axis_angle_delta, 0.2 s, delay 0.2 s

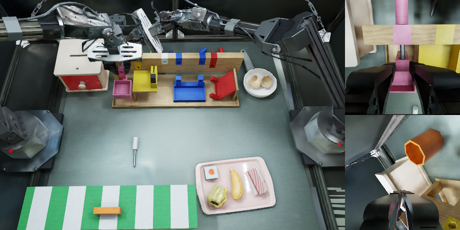R 306 176 113, 1 86 -50, -50 -43 -75, 0. L 193 176 118, 14 0 -99, -1 -100 0, 19. Camera -289 26 770, 44 -1 -90, -2 -100 1

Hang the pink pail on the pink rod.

right position: -0.2 -0.1 -0.1; rotation: 0.14 -0.96 0.24 0.5
left position: 2.1 0.0 0.0; rotation: -0.08 -0.37 0.93 0.3; gripper: 0.0
